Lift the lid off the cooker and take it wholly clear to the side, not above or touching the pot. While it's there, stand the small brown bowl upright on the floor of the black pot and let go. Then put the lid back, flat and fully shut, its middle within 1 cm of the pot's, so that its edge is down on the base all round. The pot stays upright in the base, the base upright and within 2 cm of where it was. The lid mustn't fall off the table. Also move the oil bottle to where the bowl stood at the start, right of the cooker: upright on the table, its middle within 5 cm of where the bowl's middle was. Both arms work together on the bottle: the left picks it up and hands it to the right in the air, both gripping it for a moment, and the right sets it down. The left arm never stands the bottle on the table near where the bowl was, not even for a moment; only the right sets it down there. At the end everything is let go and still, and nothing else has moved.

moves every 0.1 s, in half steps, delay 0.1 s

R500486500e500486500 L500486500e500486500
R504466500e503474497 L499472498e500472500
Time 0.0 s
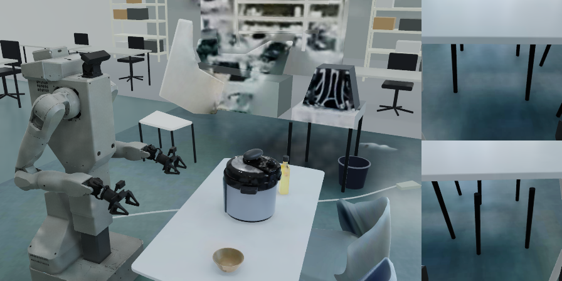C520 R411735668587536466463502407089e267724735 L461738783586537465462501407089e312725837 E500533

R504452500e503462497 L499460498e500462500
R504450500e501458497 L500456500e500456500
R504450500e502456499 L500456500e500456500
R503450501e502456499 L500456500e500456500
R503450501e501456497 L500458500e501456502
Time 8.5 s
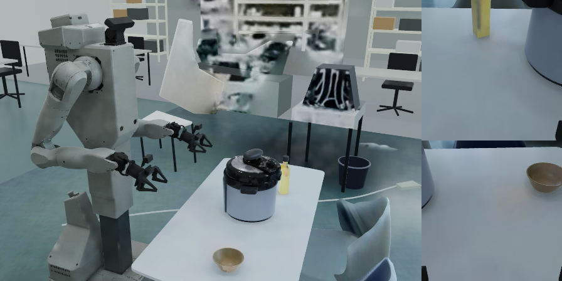C520 R449694644587536466463502407089e305683710 L499696758586536465462501407089e350684813 E500533

B520496500
B519496500
B519496500
B519496500
B519496500
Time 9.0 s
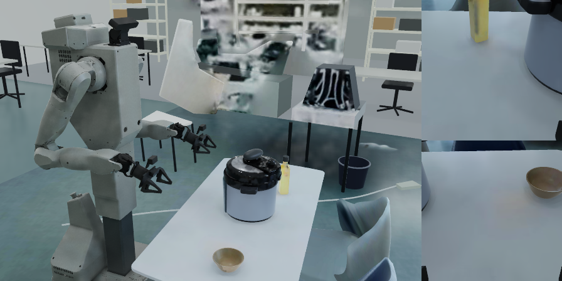C520 R454694641587536466463502407089e310683707 L504696755586536465462501407089e355684810 E500533

B519496500
B519496500
B519496500
B520496500
B520496500
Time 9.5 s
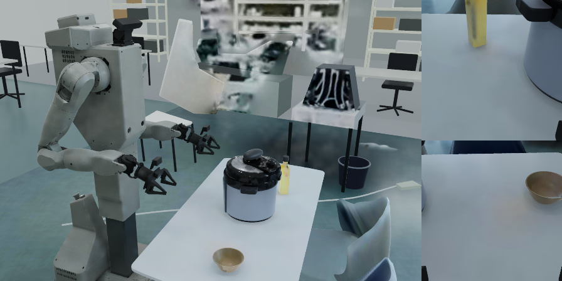C520 R459694638587536466463502407089e315683704 L509696752586536465462501407089e360684807 E500533

B520496500
B519496500
B519496500
B519496500
B519496500
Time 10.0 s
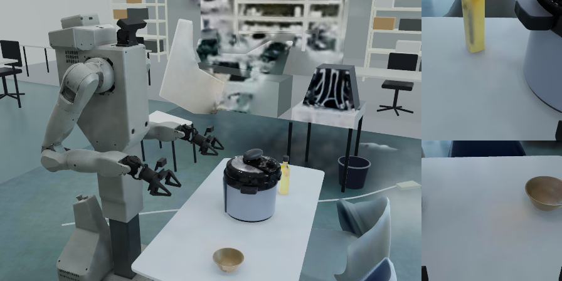C520 R465694634587536466463502407089e320683700 L515696748586536465462501407089e365684803 E500533

B519496500
B519496500
B519496500
B520496500
B520496500
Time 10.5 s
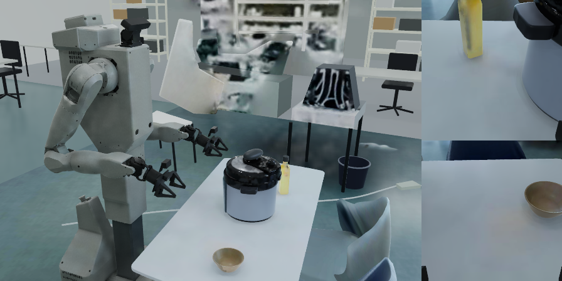C520 R470693631587536466463502407089e325683697 L520696745586536465462501407089e370684800 E500533

B520496500
B519496500
B519496500
B514497500
B510498500
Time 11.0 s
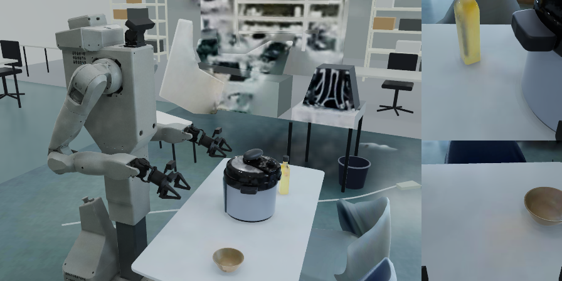C520 R475693628587536466463502407089e330683694 L525696742586536465462501407089e375684797 E500533

B505499500
hold
hold
hold
R502500495497496503460 L503488492501508502500
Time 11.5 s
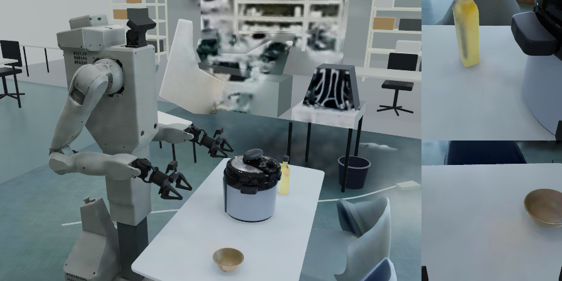C520 R476693627587536466463502407089e331683691 L526696741586536465462501407089e378684798 E500533

R506502489496492506460 L507480486501516502500
R510508476491484510465 L516460476503530503500
R516512465487478514486 L525442468504540505500
R516518456482476519500 L532428463506548504500
R512508467486484513500 L526448480506530498500
